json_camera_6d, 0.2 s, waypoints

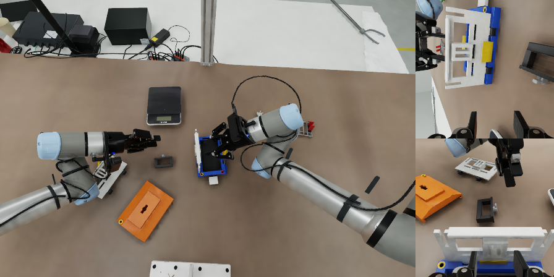R 0 33 667, -83 31 46, -12 -91 40, 44. L -196 11 677, 81 -2 59, -51 48 72, 44. Camera 725, 3 -40 -92
{"right": {"position": [0.000, 0.033, 0.667], "rotation": [-0.538, -0.280, -0.795, -0.117, -0.909, 0.400], "gripper": 0.044}, "left": {"position": [-0.196, 0.011, 0.677], "rotation": [0.295, 0.880, -0.373, -0.506, 0.475, 0.720], "gripper": 0.044}}

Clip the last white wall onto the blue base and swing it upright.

{"right": {"position": [0.003, 0.031, 0.665], "rotation": [-0.538, -0.281, -0.795, -0.116, -0.909, 0.400], "gripper": 0.044}, "left": {"position": [-0.196, 0.011, 0.677], "rotation": [0.296, 0.879, -0.373, -0.507, 0.476, 0.719], "gripper": 0.044}}
